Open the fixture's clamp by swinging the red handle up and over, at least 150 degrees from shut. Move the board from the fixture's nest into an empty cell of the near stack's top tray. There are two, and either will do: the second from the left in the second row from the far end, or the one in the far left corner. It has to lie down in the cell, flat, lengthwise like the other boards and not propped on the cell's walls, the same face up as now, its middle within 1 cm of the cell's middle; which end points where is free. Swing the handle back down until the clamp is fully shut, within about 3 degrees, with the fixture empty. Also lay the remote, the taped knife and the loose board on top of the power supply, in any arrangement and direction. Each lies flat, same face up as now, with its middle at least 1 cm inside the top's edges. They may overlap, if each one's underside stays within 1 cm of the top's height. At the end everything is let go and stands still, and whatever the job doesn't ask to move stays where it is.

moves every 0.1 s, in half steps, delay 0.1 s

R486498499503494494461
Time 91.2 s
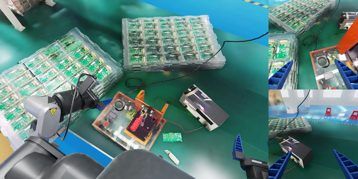C562 R620662281525524594597499475102e553656170 L472671337559560554568500427102e419658243

R470496498507490487461
R456502494509486482475
R445500495511482478494e489480454
R442502492513482477500e490480456
R438508490510480476500
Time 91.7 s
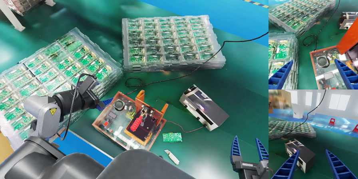C562 R608659281514510598597481488064e550654165 L472671337559560554568500427102e419658243

R439504492510480476500
R440500493513482477500
R443498494515482476500e484498495
R444498493513482477500e497494490
R437502493510478476500
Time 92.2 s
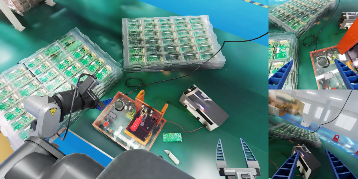C562 R592657280497496600591459501064e545654163 L472671337559560554568500427102e419658243

R438500494512478476500
R441498495514480475500
R442494497515480476500e512496493
R442494497515480476500e521494489
R436500495511478474500
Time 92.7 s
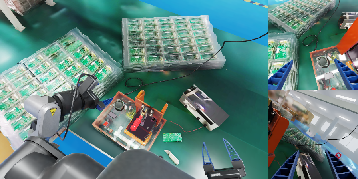C562 R576656278476487596577437511064e545654163 L472671337559560554568500427102e419658243

R438498494514480475500
R439494496514480475500
R439494496515480476500e523496497
R436492495514478475500e529494496
R436498495511476474500
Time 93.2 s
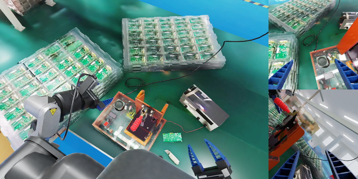C562 R560655276455484588558420515064e549654164 L472671337559560554568500427102e419658243

R436492495515478472500
R437492497515478474500
R436492498515478474500e530496502
R434492503515478472500e537496505
R431496507513478473500
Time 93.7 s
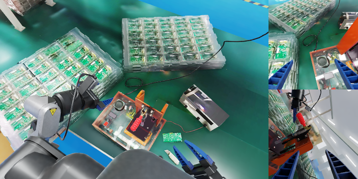C562 R543654276435487575533406512064e554654166 L472671337559560554568500427102e419658243

R431494516515478474500
R432494520514478475500
R456492514509486484500
R465494516509490486500
R465500519509490486500e524502524
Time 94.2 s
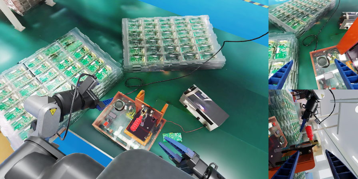C562 R529654280423494564512401506064e560655172 L472671337559560554568500427102e419658243

R465494519510488488500e526502527
R471498513505490488500
R484500508503494494500
R486498508503496496500
R485500510502496495500
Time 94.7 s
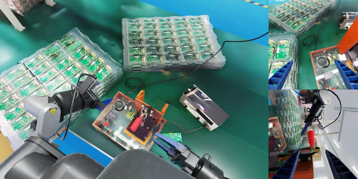C562 R524654283419497559505400503064e563656176 L472671337559560554568500427102e419658243

R485498510503496494500
R486496508504496495500
R486496508503496496500
R487498509503496496500
R489498508
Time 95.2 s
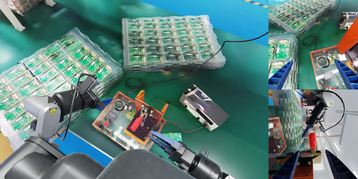C562 R520653285417500556501400501064e564657179 L472671337559560554568500427102e419658243

R494498506
hold
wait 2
R476500515
R458500527
R454494524
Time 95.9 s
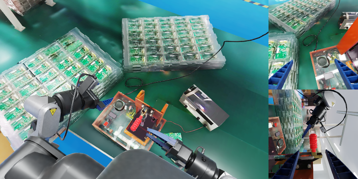C562 R516654288417500556500400501064e563657182 L472671337559560554568500427102e419658243

R474494514
R479496511
R477498512
R477496512e507500510
R481496510e514498509
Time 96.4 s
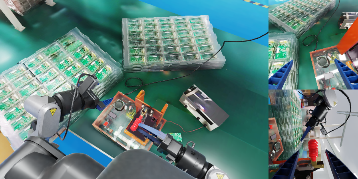C562 R509653292417499556501400500064e561659185 L472671337559560554568500427102e419658243

R485500506
R487502505
R488500507
R486500508
R488500507
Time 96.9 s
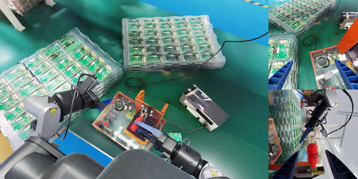C562 R505653294417500555500400500064e562659187 L472671337559560554568500427102e419658243

R493500504e512498505
Re514496501
hold
hold
hold
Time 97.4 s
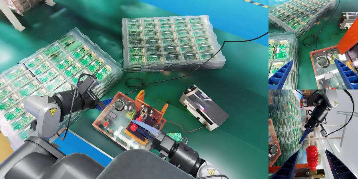C562 R505653294417500555501400500064e563658187 L472671337559560554568500427102e419658243

hold
R502500499501500497460 L500500500500500500460
R502500499502500499460 L500500500500500500460
R500498500500500500460 L500500500500500500469
R500500500500500500469 L500500500500500500488
R501500502500500500474
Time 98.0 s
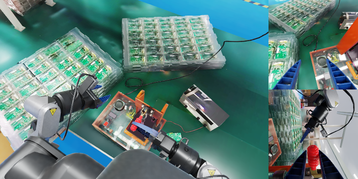C562 R505653294417500555500400500028e564658187 L472671337559560554568500427059e419658243

R501500502500500500474
R501500502500500500474
hold
R499492498487500509490 L503502496500504500500
R498482496474500519490 L506504494500508500500
R498480496469500519490 L509508491500512500500e456478498
R499480498469500519490 L510510488499512498500e444470498
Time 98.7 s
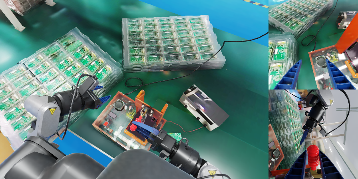C562 R504650293416500555511402516028e565658187 L473671337562559552564500423059e417657244

R500480500469500519490 L510516481497516499500
R500480500470502520490 L513516482499518498500
R501480502470502520490 L514514484501518497500
R501480502470500520490 L516514483499520498500e471480509
R502480504469500519490 L516514483499520498500e466478513
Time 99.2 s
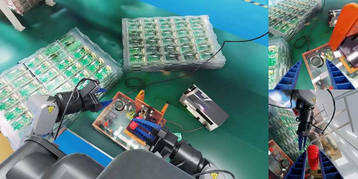C562 R504645293417499555529415543028e569656188 L477674332570558541551498414059e409653245

R503480505469500519490 L515516481500520500500
R503480505471500518490 L515516481499520498500
R504480507470500520490 L516514483499520498500
R506482508470500520490 L516514483499520498500
R506482508469500519490 L517512482499520498500
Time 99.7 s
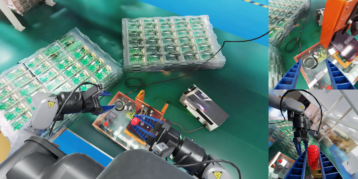C562 R505640295417499555544438566028e573655191 L481678328577557527534498406059e405650249

R507482510469500519490 L517512482499520498500e486488521
R507484510469500519490e508498519 L518512483501520497500e483486523
R508484511470500520490e506498520 L516514483501520497500
R509484513470500520490 L516512483499520498500
R509486513468500521490 L517512482499520498500
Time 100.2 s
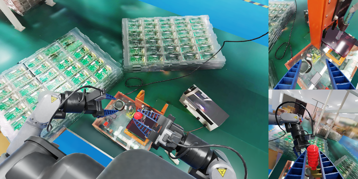C562 R508635298417500555553473580028e577653196 L486681322582556511515498401059e403648255

R509488513470500520490 L518512483501520497500
R510488515470500520490 L517514482499520498500e491488530
R511490517468498521490 L517514482499520498500e487484532
R511490517468498521490 L516516483500520500500
R511492517469500519490 L517516484501520497500
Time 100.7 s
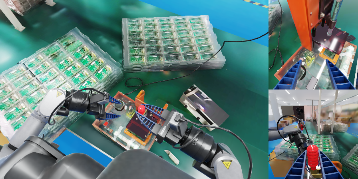C562 R510633302417499555555505583028e579651200 L489685318584555498499498400059e402647261

R511494517469500519490 L517514482501520497500
R511496517468500521490 L517516482499520498500e498490535
R511496517470500520490 L516516483499520498500e496486539
R511498517470500520490 L514520484500520500500
R507500510482500512490 L510512490500512500500
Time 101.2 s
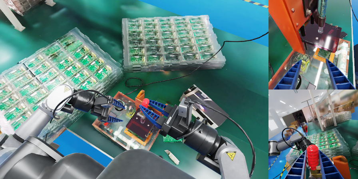C562 R513632306417500555551538577028e582649204 L493689314583553483481498402059e403646269

R507500510482500512490 L511510492501512497500
R510500515473500517490 L513516486501516497500e503490530
R506500511482498512490 L512512489499512498500e497484529
R505502509483498511490e495502512 L508512489500512500500
R508502511478500514490 L511514487500514500500
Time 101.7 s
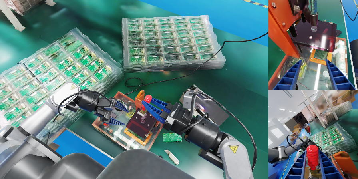C562 R515632309417500555545557569028e583648207 L496692311581552474470499405059e405645275

R507502510482500512490 L510512490499512498500
R506502511482500512490 L510510490499512498500
R506504511481500515490 L512512489499512498500e503488528
R506504511482500514490 L512510489501512497500e503484530
R504502507487500509490 L503510494501508502500
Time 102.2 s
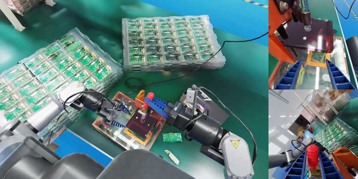C562 R517633312417500555538573557028e583648210 L498695308579551465460499408059e408645280

R503502505488500507490 L506508494500508500500
R504504507487500509490 L508508494500508500500
R504504507487500509490 L507508492500508500500
R504504507487500509490 L507508492502508499500e504488520
R503502505489500508490 L506508494499508498500e501486522
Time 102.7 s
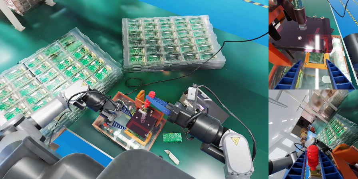C562 R518634313417500555532582548028e583647211 L500697306577551460454500411059e410644283

R503502505489500508490 L503508494500506500500
R503504505487500509490 L504506495500506500500
R503504505487500509490 L504506495500506500500
R503504505487500509490 L506506494500506500500
R503504505489498508490 L505506493502506499500e504490516
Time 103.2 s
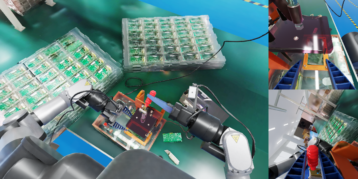C562 R519635315417500556526589538028e584647212 L501699305574550456449499414059e411643287

R503504505487498509490 L504506495502506499500e503488519
R503506505485500510490 L501506497
R503506505487500509490 L504504498500504500500
R503506505487500509490 L504504498499506498500
R502504504489500508490 L505502497
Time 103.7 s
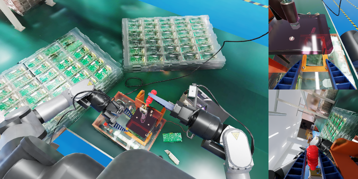C562 R520637316417500555517595526028e584646213 L502700304573550453445500416059e412642289

R501502502493500504490 L504500498e498490510
Le496490509
hold
hold
hold
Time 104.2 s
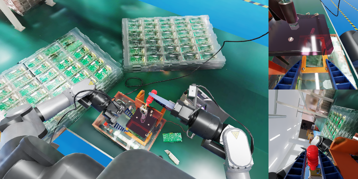C562 R520638316417500555516596524028e584646213 L502700304573550452445500416059e413641290

L504500498
L507502496
L508502494
L510502493
L506502494
L506502494
L506502494e497492506
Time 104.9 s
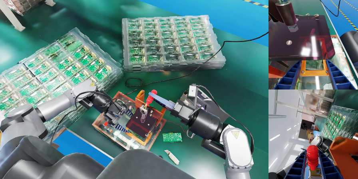C562 R520638316417500555516596524028e584646213 L504701303573550452445500416059e413641290

L508502494e497492506
L506502494
L506500494
L506500494
L506502494
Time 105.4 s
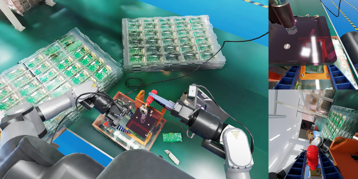C562 R520638316417500555516596524028e584646213 L506701302573550452445500416059e413641291

L508504494
L510502493
L507500496
L507502496
L506502494
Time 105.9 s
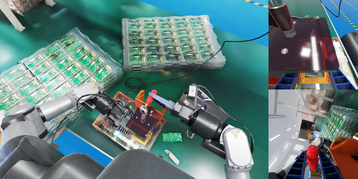C562 R520638316417500555516596524028e584646213 L507701301573550452445500417059e413641291

L508502494
L508502494
L506502494
L506502494
L509502495
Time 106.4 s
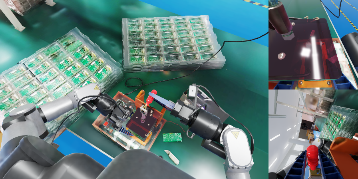C562 R520638316417500555516596524028e584646213 L508702299573550452445500416059e414642291

L510502493
L508502494
L508504494
L507506496
L507506496
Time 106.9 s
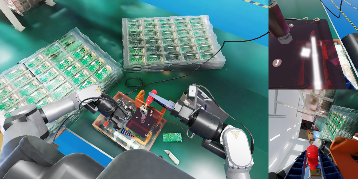C562 R520638316417501555516596524028e584646213 L510702298573550452445500417059e415643290

L505508497
L503510496
L502510499
L502510499
L500500500
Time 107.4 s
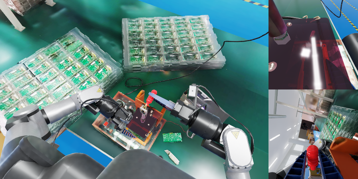C562 R520638316417501555516596524028e584646213 L511704298573549452445500416059e416644290

L500500500
hold
hold
hold
L500502500
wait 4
L500502500499500498495
L500502500499500498495
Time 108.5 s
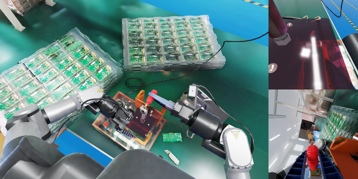C562 R520638316417501555516596524028e584646213 L512704298573549452445500417056e416644290

L498502501500500500495
L498502501501500502495
L498502501500500500495
L498502501500500500495
L498502501500500500495
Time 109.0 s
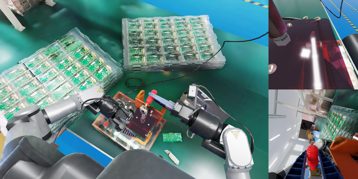C562 R520638316417501555516596524028e584646213 L512704297573549452445500417050e416644290

L498502501501500502495
L498502501501500502495
L498502501500500500495
L498502501500498500495
L496502502500498500495
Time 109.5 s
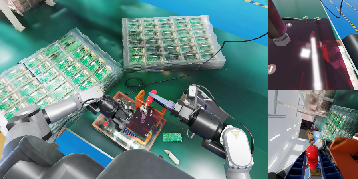C562 R520638316417501555516596524028e584646213 L512704297573549452445500417046e416644290

L496490502500500500508
L496478502
L499480503
L500492500
hold
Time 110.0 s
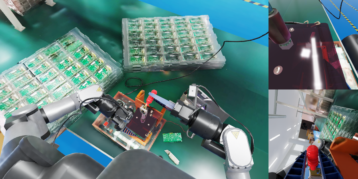C562 R520638316417501555516596524028e584646213 L511701298573549452445500417046e415643291

hold
L489498506
L480498513501500502500
L474498519
L474498519
L473500517
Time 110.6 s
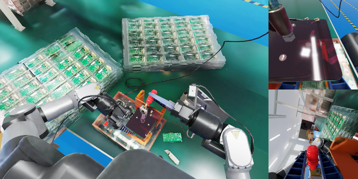C562 R520638316417501555516596524028e584646213 L507701300572550452444500417046e414641291

L474500516
L475498518
L482498514
L482498514501498502500
L478498514
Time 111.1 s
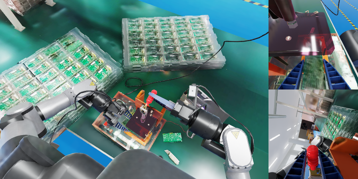C562 R520638316417501555516596524028e584646213 L502701304572550453445500417046e412640292

L474498516
L474498516
L475498518
L475498518501500502500
L475498518e491480514
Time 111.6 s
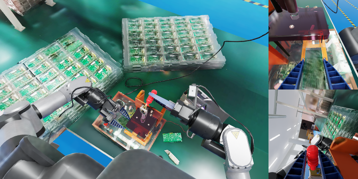C562 R520638316417501555516596524028e584646213 L495702308572551453445499416046e411638292

L484496513e493480513
L482500512
L481498515
L477498517
L482496517503500501500
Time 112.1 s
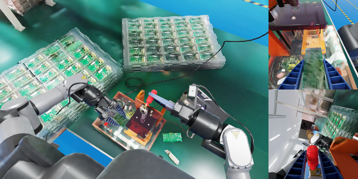C562 R520638316417501555516596524028e584646213 L490702311571552453445500417046e410635294

L483496516
L482496514
L484498513e498482513
L488496511e497480515
L487500509
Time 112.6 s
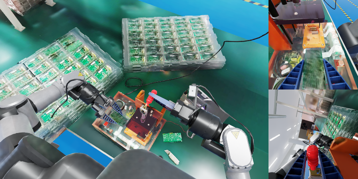C562 R520638316417501555516596524028e584646213 L486701314571552453445500417046e410633296

L489498508
L492498506
L495500507
L496504505
L497504504501500502500e500490509
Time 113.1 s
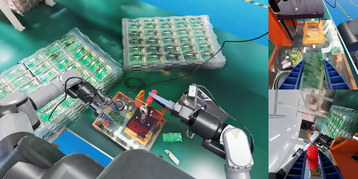C562 R520638316417501555516596524028e584646213 L483702316571553454445500416046e410632297

L498506501e500488509
L496506505
L496506505
L497504504
L498506501
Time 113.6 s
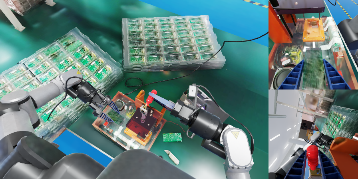C562 R520638316417501555516596524028e584646213 L482704317570554454445500416046e411631299

L498506501
L496506502e502490508
L496506502503500501500e500488509
L495506503
hold
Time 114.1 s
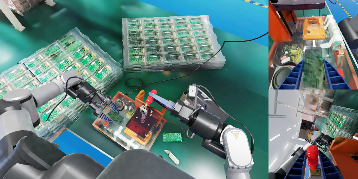C562 R520638316417501555516596524028e584646213 L482705317571554454445501416047e411630299

hold
hold
hold
L499500498500500500540
L499500498498500501540
L500500500500500500540
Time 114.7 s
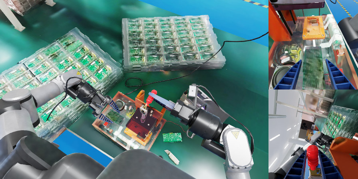C562 R520638316417501555516596524028e584646213 L482706317570554454445500416078e411630299

L501498502500500500524
L503498501500500500512
hold
hold
hold
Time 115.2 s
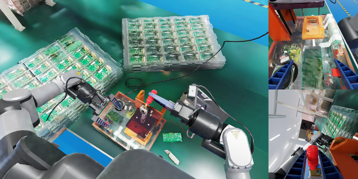C562 R520638316417501555516596524028e584646213 L482706317570554454445500416101e411630299

hold
R497492495514500492490 L500488504498498496500
R493486490529500482490 L498480505496494493500
R491486487532500479490 L497472506494488489500
R491488487530500480490 L496472500494486489500
R494492492518500488490 L496482500497492495500
R494494492519502490490 L498488501498488496500
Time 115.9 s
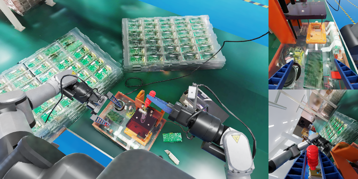C562 R518634314416501555531583546028e584647211 L481700317577548458452500412101e407629296

R491490487529502482490 L501486502497478495500
R490492485533500480490 L496492497496476497500
R489492483532500479490 L495498496497476499500
R489494483530502480490 L496498497500476500500
R489494483533500480490 L496498497498476501500
